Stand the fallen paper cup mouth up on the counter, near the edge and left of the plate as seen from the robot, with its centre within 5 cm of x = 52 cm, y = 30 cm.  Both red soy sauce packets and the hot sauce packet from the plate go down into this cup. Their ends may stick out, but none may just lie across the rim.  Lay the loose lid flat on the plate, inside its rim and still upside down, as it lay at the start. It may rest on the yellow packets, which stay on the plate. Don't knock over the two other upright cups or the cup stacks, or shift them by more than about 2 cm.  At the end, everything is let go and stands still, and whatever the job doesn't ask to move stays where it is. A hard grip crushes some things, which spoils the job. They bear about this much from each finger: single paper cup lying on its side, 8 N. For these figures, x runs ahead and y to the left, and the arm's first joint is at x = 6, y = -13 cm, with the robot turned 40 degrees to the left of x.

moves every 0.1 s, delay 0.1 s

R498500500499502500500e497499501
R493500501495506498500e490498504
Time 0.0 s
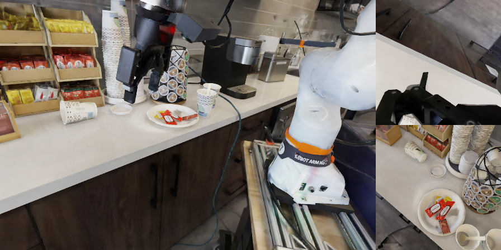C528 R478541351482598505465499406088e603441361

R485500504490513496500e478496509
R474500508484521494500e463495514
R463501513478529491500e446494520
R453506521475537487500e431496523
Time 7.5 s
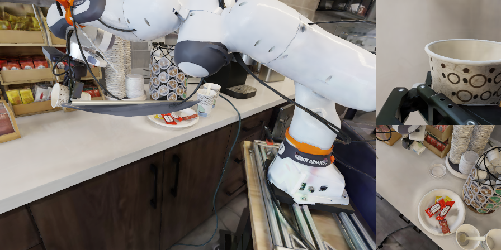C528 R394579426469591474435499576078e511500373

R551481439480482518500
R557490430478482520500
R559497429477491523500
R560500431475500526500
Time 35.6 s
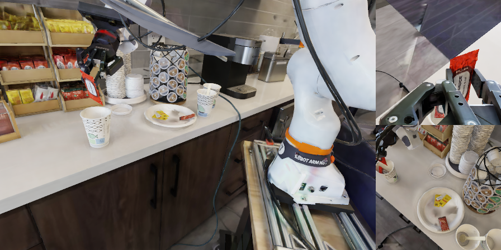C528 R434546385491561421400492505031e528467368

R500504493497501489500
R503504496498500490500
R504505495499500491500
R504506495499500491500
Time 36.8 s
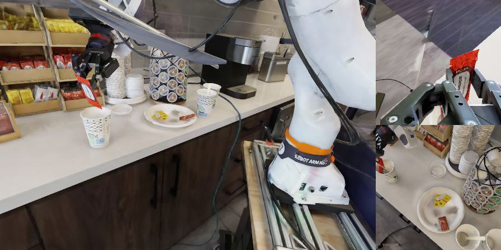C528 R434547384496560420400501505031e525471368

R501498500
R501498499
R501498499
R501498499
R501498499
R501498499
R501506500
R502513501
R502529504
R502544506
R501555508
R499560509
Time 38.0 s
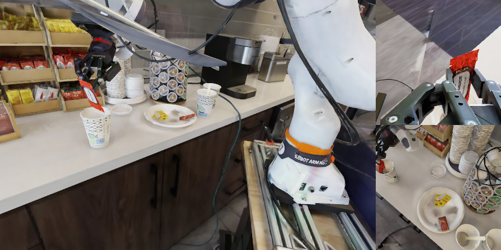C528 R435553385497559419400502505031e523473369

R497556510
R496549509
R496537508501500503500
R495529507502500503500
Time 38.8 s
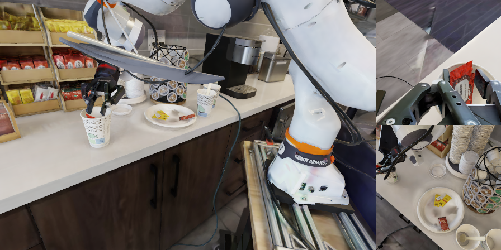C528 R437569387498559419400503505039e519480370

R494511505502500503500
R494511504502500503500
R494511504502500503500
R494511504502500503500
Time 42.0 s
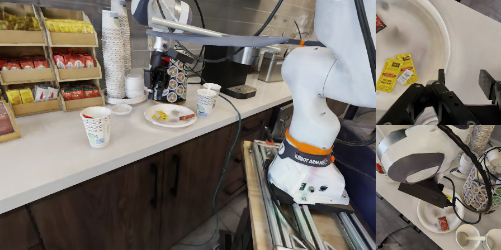C528 R480574434493597478460477411050e542456358

R566525527515468507500
R561524524514470506500
R551520519511474505500
R543517514509477504500
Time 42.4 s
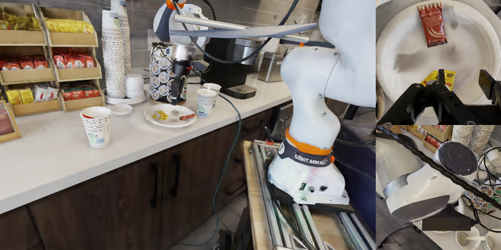C528 R497581446492600494488493401050e547452360

R532513509507481503500
R525511506505485502500
R516507501502490502500
R511504498500493502500
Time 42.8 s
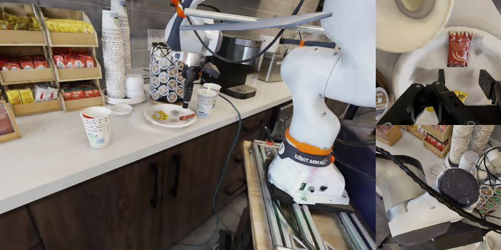C528 R505584450492600501503501400050e549451362

R506503496499496502500
R505502495498497502500
R505502495498497501500
R505502495498497501500
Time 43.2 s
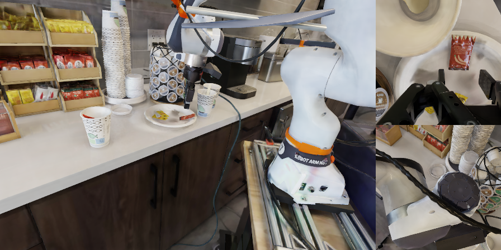C528 R505584450492600501505502400050e550450363

R504502496
R503501497
R502500498
hold
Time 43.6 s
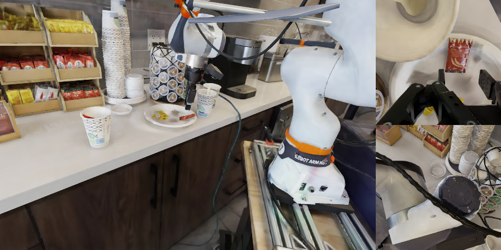C528 R507585449491600499507500400050e552449365

hold
hold
hold
hold
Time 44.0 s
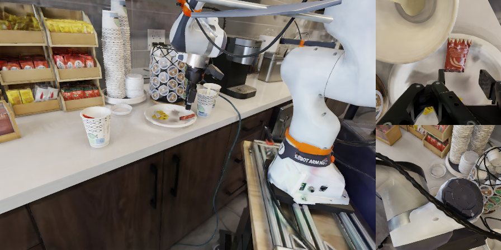C528 R507584449490599499507499400050e553448366

hold
R499507501501502499500
R497513501501504499500
R498521501501504499500
R499526501501504500500
R500527502501503499500
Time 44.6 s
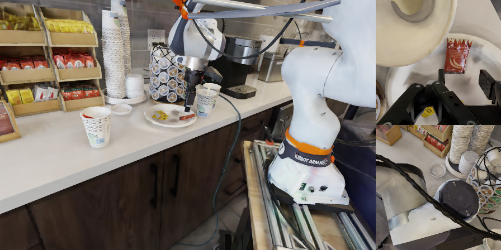C528 R506588449490599499505500400050e551449367

R501526503
R501522504
R499518505
R498513506
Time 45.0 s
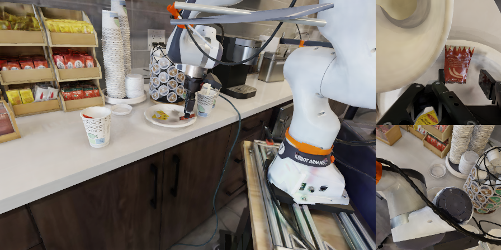C528 R506594448490600500505500400050e546452368

R498510505
R498508505500502500460
R498506504500502500460
R499505504500501500460
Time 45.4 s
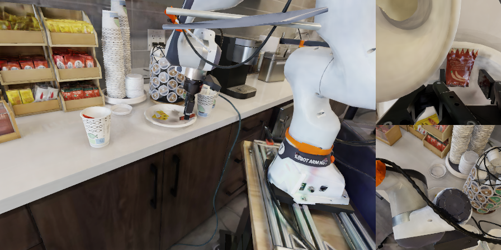C528 R506596449491600500504501400039e544453368

R499505503500501500461
R499505502500501500468
R499505502500501500469
R501505501500501500470
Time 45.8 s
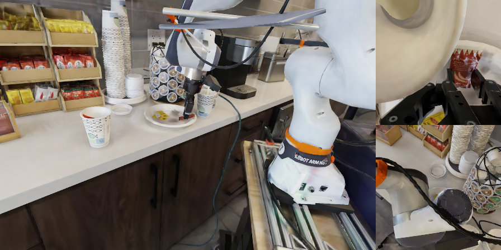C528 R505596449490599500504501400030e544453368

R502504500499500499470
R503504499
R504504498
R504504498
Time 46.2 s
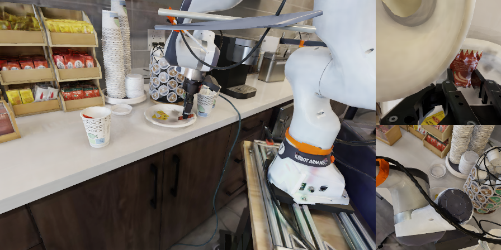C528 R505596450489599501503501400030e543454368

R504503498
R505499496
R506495495
R506485494497503498490
R507475492495506497490
R496458482490517495490
R484445471485525493490
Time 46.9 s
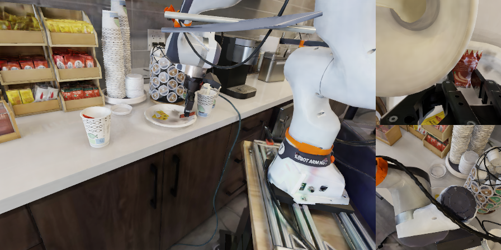C528 R507591451493600499498499400030e545453366

R464444459482532492490
R451448452482536490490
R446454450483538486490
R447457452484538483490
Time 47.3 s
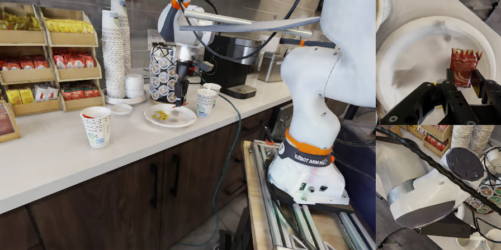C528 R494577438495598481466481408030e547452360

R448459454486538480490
R448460455487538478490
R447461456487538477490
R446461457488538476490
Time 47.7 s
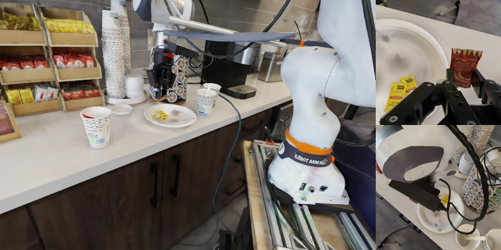C528 R477566423503594466432477430030e542456357

R444465457490537477490
R442469457491537478490
R441477456494536481490
R441483455496535482490
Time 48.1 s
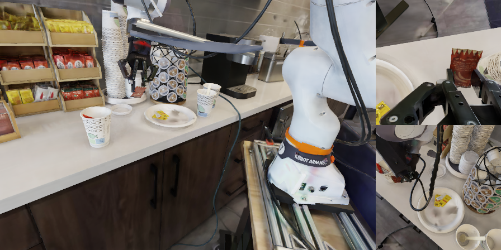C528 R458558409505589454409485462030e535462357

R446489458498531485490
R451493461499529487490
R460494468500524490490
R467494473500521491490
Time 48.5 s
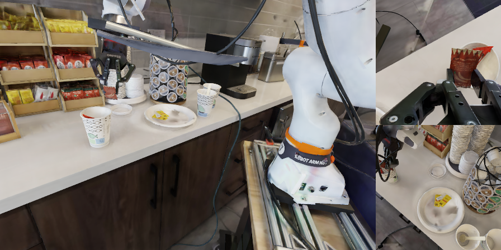C528 R442557396500587451401494489030e530467355

R476493480500517493490
R481492484500513494490
R489491490501509496490
R494491493501507497490
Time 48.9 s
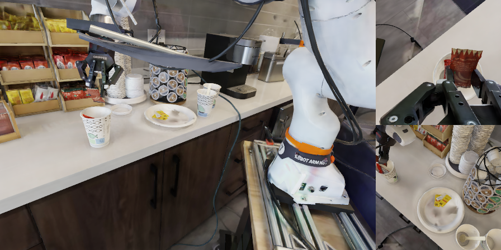C528 R436558392498587450400498501030e528470353

R497491495501505497490
R498491496501504498490
R498491496501504498490
R498491496501504498490
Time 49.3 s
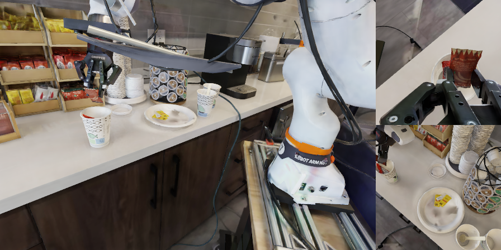C528 R435558392498587450400499503030e528470353

R499492496501503498490
R500493497
R502495497
R503497499
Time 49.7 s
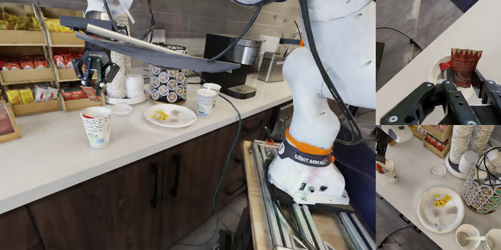C528 R434556391497587451400500506030e528470353

R504499500
R504500500
R504500500
R503500499
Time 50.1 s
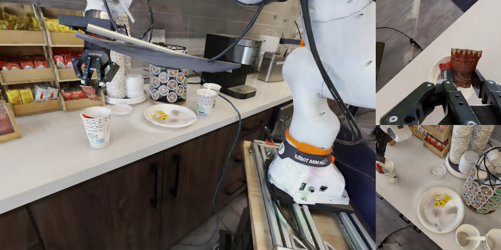C528 R434556391498588452400500506030e528470352

R503499499
R502499499
R502499498
R502499498
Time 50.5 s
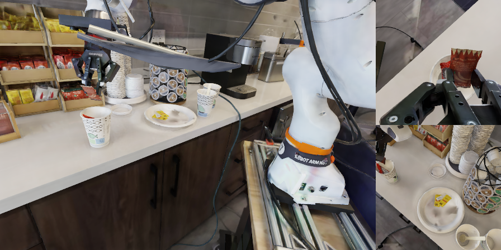C528 R435556391498588452400501506030e529470352

R502500498
R501500498
hold
hold
hold
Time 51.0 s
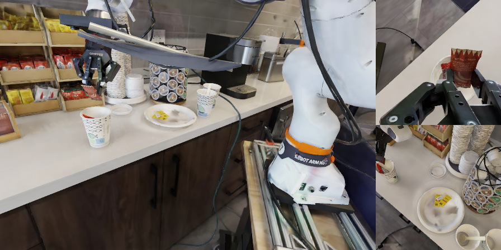C528 R435556390498587451400501506030e529469352

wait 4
R500509500
R500517500
R499532500
R496545501
R493550504
R491551507502500503490
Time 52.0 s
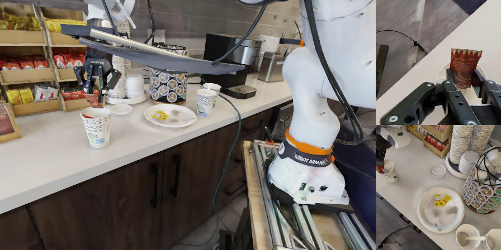C528 R437564387500586449400503505030e528471352

R491542510502501503490
R491534511502501503490
R490523511502501503514
R490515511502501503508
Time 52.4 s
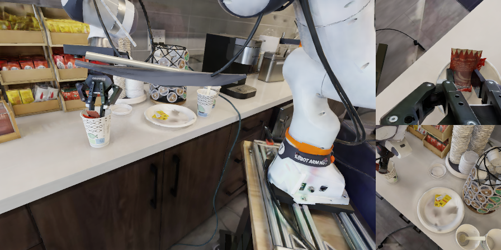C528 R437573387501586450400504505030e525474351

R490510511502501503508
R490509511502501503500
R490509511502501503500
R490509511502501503500
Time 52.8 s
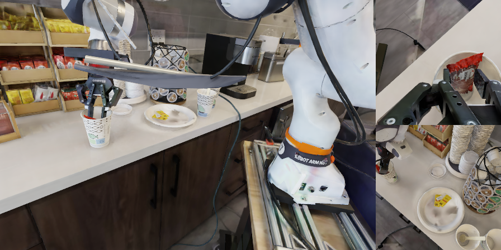C528 R437574387500586450400503505038e525475351

R492508510502500503500
R494506507
R496504504
R497501501
